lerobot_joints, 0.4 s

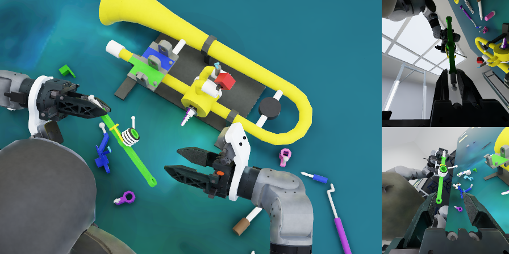R joints -25 -55 3 -14 68 57 63, 209 -63 195, -5 99 -14, 80 -4 -60, 47. L joints -21 60 5 -10 76 -63 40, 227 73 229, 15 -99 5, 60 5 -79, 14. Camera 6 -175 949, 33 14 -93, 40 -92 0
{"right_j1.pos": -25.3, "right_j2.pos": -54.5, "right_j3.pos": 3.2, "right_j4.pos": -14.0, "right_j5.pos": 68.4, "right_j6.pos": 56.6, "right_j7.pos": 63.0, "right_grip.pos": 58, "left_j1.pos": -20.7, "left_j2.pos": 60.4, "left_j3.pos": 4.8, "left_j4.pos": -10.3, "left_j5.pos": 76.5, "left_j6.pos": -62.6, "left_j7.pos": 39.6, "left_grip.pos": 18}

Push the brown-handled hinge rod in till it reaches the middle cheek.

{"right_j1.pos": -40.7, "right_j2.pos": -56.4, "right_j3.pos": 13.7, "right_j4.pos": -7.6, "right_j5.pos": 52.1, "right_j6.pos": 49.9, "right_j7.pos": 69.1, "right_grip.pos": 59, "left_j1.pos": -19.3, "left_j2.pos": 67.5, "left_j3.pos": 3.8, "left_j4.pos": 4.5, "left_j5.pos": 60.2, "left_j6.pos": -66.8, "left_j7.pos": 29.3, "left_grip.pos": 0}
